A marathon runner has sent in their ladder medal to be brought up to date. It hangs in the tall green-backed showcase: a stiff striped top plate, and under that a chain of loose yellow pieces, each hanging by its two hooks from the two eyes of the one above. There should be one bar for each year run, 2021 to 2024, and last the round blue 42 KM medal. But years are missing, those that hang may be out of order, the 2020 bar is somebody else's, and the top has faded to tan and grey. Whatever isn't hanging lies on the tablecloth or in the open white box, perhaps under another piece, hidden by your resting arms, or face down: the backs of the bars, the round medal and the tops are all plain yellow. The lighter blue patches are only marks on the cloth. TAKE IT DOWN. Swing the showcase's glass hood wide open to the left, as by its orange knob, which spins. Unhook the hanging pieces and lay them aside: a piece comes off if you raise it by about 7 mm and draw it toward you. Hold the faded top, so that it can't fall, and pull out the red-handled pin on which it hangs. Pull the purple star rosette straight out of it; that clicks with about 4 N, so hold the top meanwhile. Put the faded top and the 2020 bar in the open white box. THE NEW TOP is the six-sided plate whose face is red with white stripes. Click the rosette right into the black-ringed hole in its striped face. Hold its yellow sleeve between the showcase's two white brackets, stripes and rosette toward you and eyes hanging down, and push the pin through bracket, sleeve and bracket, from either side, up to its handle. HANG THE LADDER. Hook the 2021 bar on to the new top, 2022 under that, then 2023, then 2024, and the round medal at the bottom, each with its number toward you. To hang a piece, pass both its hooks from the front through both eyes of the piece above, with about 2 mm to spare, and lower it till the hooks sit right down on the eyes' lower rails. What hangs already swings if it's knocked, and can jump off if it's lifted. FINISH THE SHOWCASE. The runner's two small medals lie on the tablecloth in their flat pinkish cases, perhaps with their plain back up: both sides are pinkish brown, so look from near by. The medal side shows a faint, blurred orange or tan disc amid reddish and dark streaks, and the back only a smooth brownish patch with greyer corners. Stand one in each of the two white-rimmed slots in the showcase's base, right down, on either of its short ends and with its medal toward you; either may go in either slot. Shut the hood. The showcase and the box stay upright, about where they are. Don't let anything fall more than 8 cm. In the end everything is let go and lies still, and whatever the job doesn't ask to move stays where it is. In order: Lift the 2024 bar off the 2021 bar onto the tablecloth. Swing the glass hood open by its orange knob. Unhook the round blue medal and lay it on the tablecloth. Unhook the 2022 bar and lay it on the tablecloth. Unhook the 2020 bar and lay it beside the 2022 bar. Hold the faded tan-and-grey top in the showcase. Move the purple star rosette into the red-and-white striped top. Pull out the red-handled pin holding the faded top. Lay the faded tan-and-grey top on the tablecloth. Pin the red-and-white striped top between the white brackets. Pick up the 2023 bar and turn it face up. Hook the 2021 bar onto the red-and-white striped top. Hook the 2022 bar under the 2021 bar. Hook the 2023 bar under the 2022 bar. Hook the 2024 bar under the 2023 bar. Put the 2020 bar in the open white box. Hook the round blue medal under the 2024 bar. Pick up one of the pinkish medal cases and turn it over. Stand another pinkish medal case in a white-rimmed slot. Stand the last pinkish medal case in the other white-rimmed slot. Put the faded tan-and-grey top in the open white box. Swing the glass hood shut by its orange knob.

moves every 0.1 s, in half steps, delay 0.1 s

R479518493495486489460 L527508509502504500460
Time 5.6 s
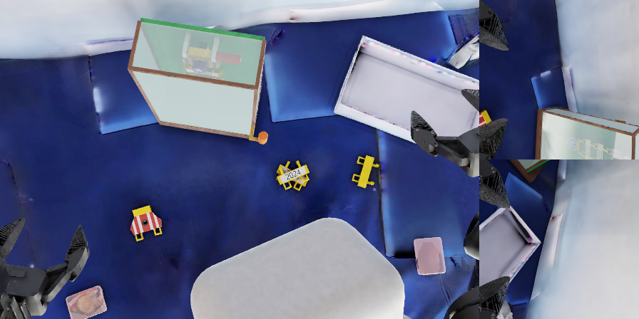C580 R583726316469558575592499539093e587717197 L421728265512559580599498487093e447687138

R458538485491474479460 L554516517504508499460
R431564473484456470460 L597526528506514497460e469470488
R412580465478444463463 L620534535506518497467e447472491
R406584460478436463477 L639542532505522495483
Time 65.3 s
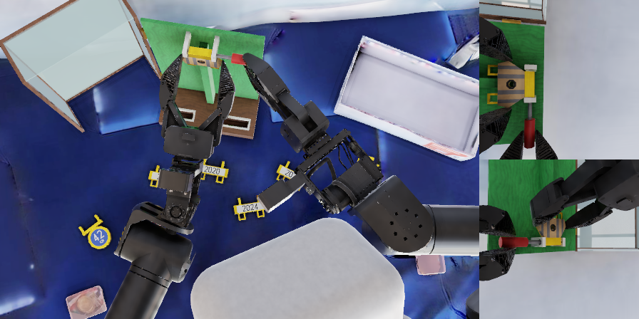C580 R501705326438501579499400500015e619693249 L484712331516470594599500483066e440720193

R519500496
R519500496
R517500496
R515500496 Le479496509
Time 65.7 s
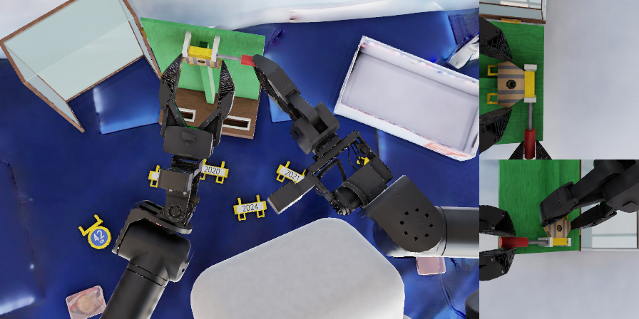C580 R505705325438501579499400500015e622691247 L484712331517470594598500483066e438720194

R513500496 Le477494509
R506500499
R504500499
R508500497
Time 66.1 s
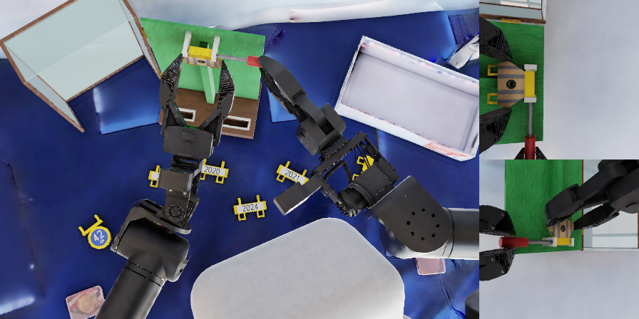C580 R507705325438501579499400500015e624689246 L484712331517470594598500483066e437720195

R510500497
R508500497
R504500499
hold
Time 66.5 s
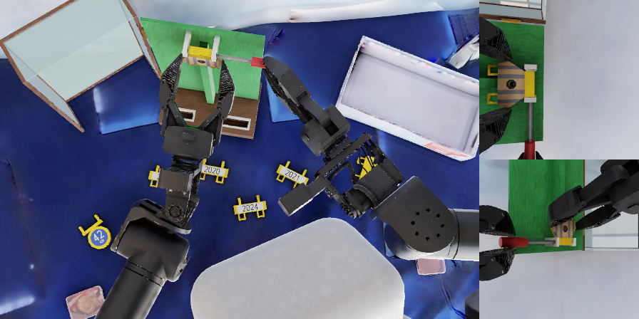C580 R509705324438501579499400500015e625688246 L484712331517470594598500483066e437720195

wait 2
L499498494
L498496488
L496496481
L497496475
L492496455
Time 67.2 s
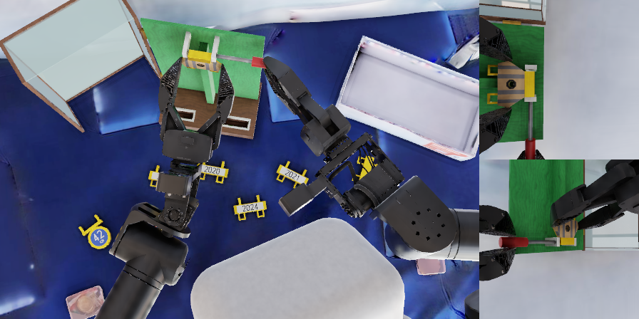C580 R509705324438501579499400500015e626688246 L483712329517470594598500482066e435719192

L488496438
L485536432478498499490
L481572431456496500490
L484594433437494500490
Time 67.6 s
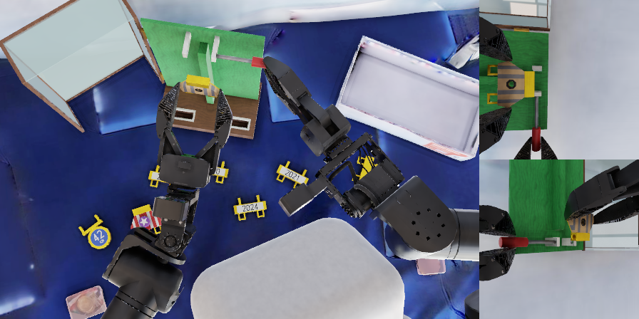C580 R509705324438501579499400500015e626688246 L482716317517480596598499482066e431716182

L487608442427492501490
L490606438427490501490e502480454
L488602432427490501490e526498471
L488598424427486501490
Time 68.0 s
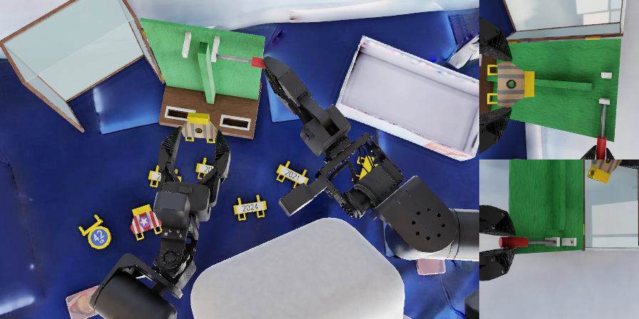C580 R509705324438501579499400500015e626688246 L481741304513532594599492490066e429711171

L484590421431486505490
L485586415431486505490
L481580413431484507490
L483574415433482508490
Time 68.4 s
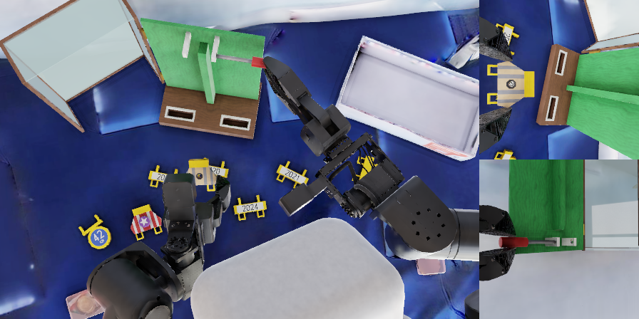C580 R509705324438501579499400500015e626688246 L479763284504578563600493503066e444715173

L484574417437482506490
L486578450461488505490
L481590471479496505490
L492560487492500503490e429500501
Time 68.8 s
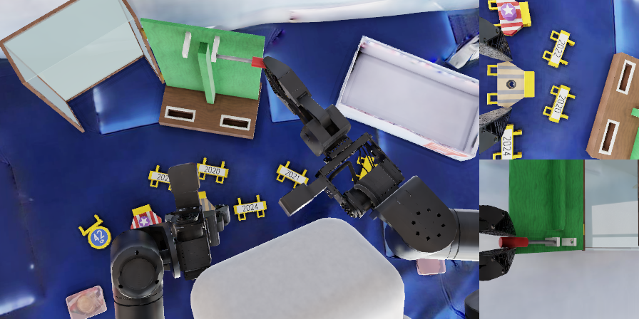C580 R509705324438501579499400500015e626688246 L478779271497595532599498514066e460720181

L491534493497502506490e427500505
L490518497499504506490
L493506495
L490500499
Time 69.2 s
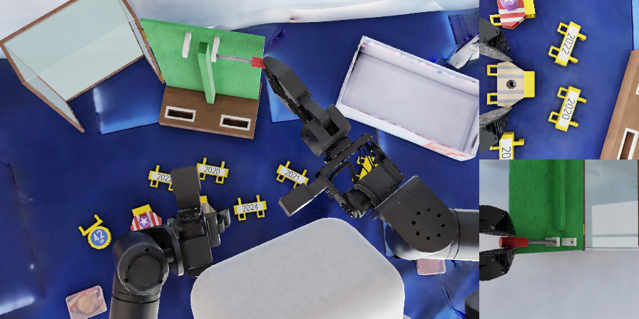C580 R509705324438501579499400500015e626688246 L478785270497595530599498514066e451720181

L492500497
L492500497
L490500497
L494500499
hold
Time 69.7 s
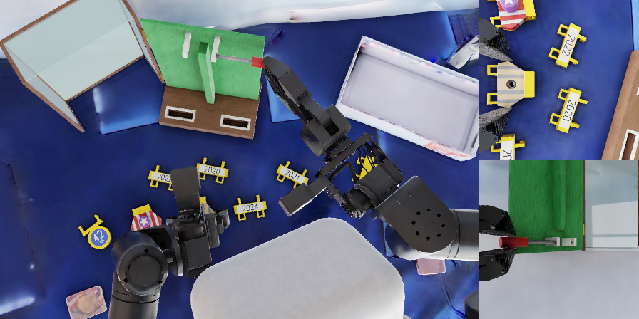C580 R509705324438501579499400500015e626688246 L477785270497595530599499514066e450720181

hold
hold
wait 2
L500500500500500500516
L500500500500500500516
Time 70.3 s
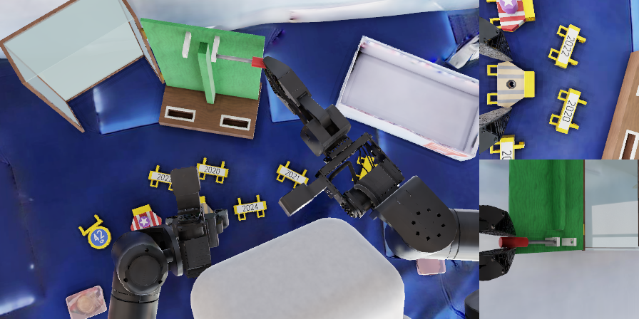C580 R509705324438501579499400500015e626688246 L477785270496595530599500514066e450720182

L500500500500500500513
L500500500500500500506
hold
hold
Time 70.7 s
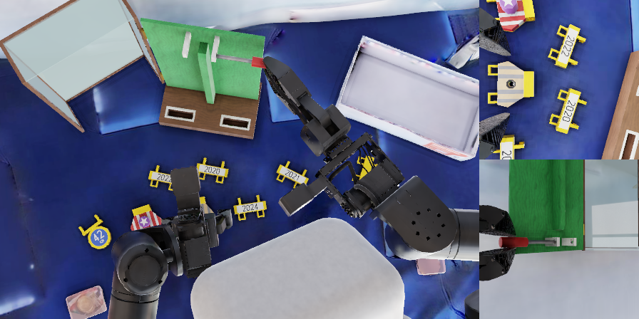C580 R509705324438501579499400500015e626688246 L477785270496595530599500514080e450720182

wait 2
L500472500
L500444500
L468436498504492501500
L431442491508484503500e447486471
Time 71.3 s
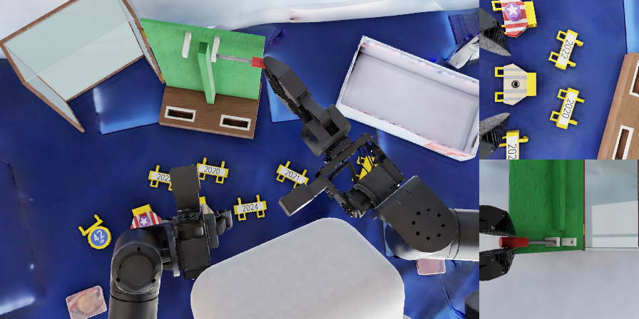C580 R509705324438501579499400500015e626688246 L476778269496595530599500514080e451719181

L394470476509478505500e408470444
L377494470509478507500
L399502471507482505500
L426500479506486503500
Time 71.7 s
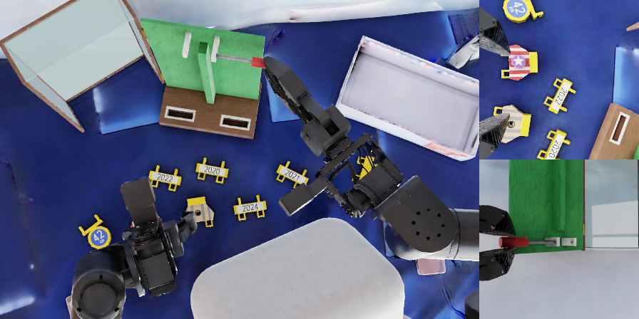C580 R509705324438501579499400500015e626688246 L457773266489593535596500528080e440715172

L461498487502494502500
L485498494e485492494
Le488496498
hold
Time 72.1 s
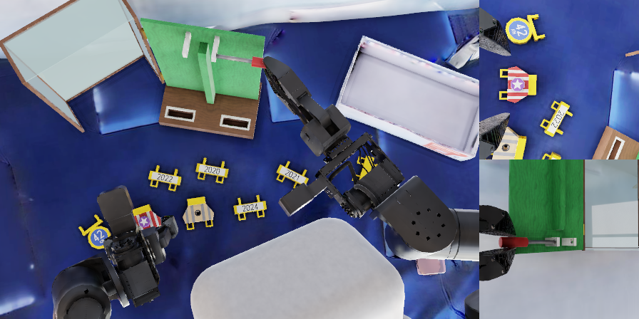C580 R509705324438501579499400500015e626688246 L450773264487592536595501533080e436711167

hold
hold
L499524508
L498548516501502496500
L498556512
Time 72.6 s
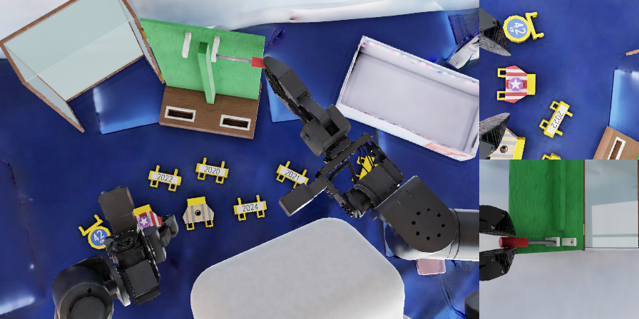C580 R509705324438501579499400500015e626688246 L450776265487592537595500532080e435711167

L495550505
L502536500
L502524498
L500512500
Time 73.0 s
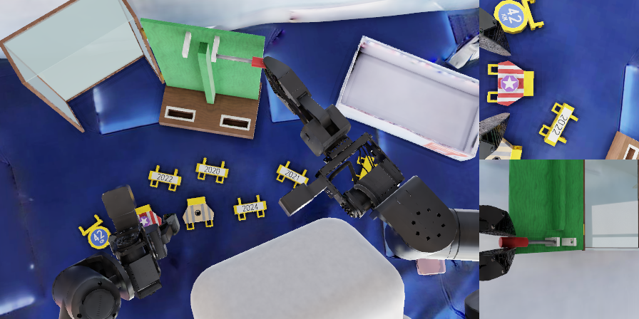C580 R509705324438501579499400500015e626688246 L449784266489592537595499532080e434711168

L500506500
hold
hold
hold
L498500502502500500474
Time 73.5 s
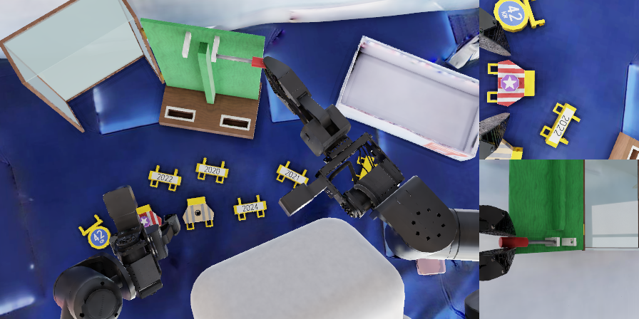C580 R509705324438501579499400500015e626688246 L450786266489592536595499532080e434711168

L498500502502500500474
L500500498500500500479
L502500500500500500490
L500500500500500500490
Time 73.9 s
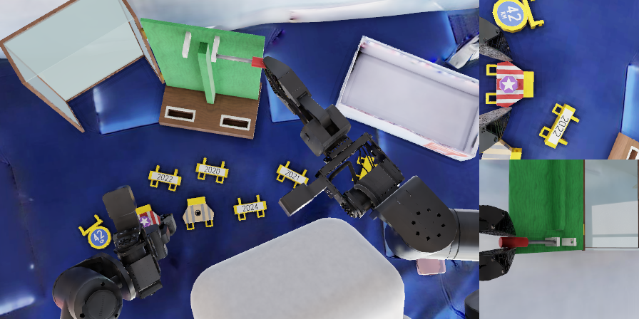C580 R509705324438501579499400500015e626688246 L449786266488592537595499532066e434711168

L500500500500500500490
L500470500
L500440502
L511414538522506499490
L524402568542512499490
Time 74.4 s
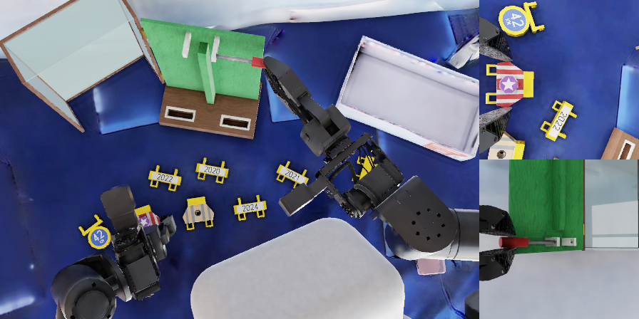C580 R509705324438501579499400500015e626688246 L450778267489591539595498531066e434711167

L540404580554518501490
L551412587563522500490
L561414578564524500490
L564414571562524502490
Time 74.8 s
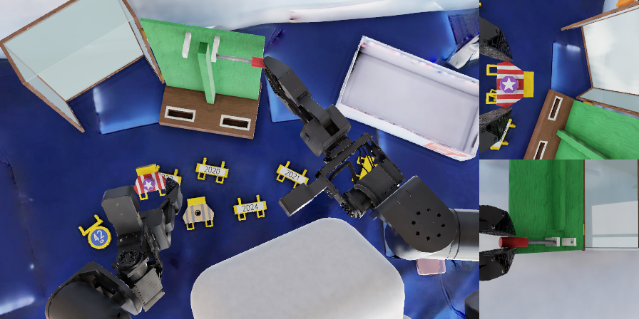C580 R509705324438501579499400500015e626688246 L457757286495566575598489516066e428705162

L564414565562522502490
L559410562564518502490
L557406556566516502490e530528518
L556400553568516505490e546542534
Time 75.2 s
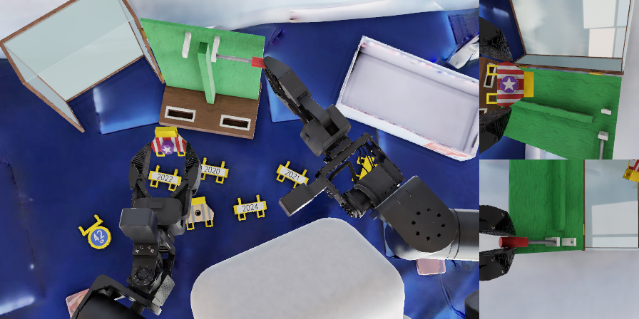C580 R509705324438501579499400500015e626688246 L468735301507522597599489495066e427705163

L552402549568512505490
L547402546568510503490
L539436557546506502490
L529466572526502501490
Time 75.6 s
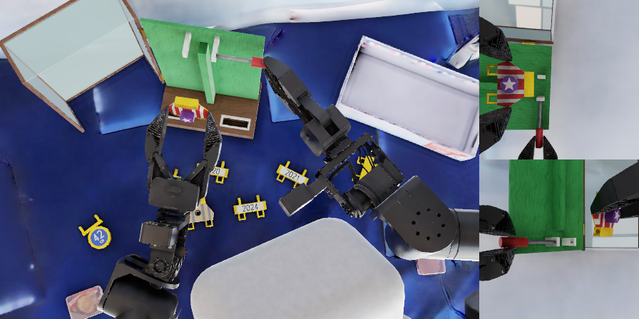C580 R509705324438501579499400500015e626688246 L479715311516474595599498483066e435714174

L519480569512502500490
L514492562
L506498535
L503498510e494502515
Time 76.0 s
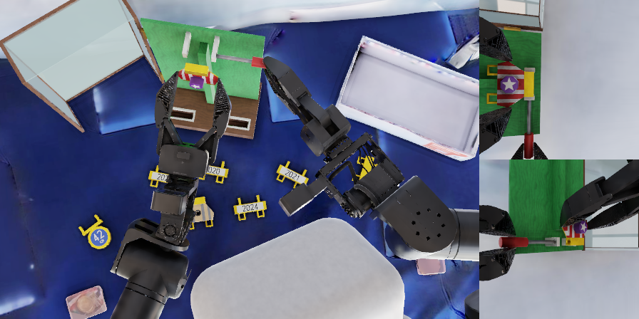C580 R509705324438501579499400500015e626688246 L482711324517467593598500482066e440719187

Le491498505
hold
hold
hold
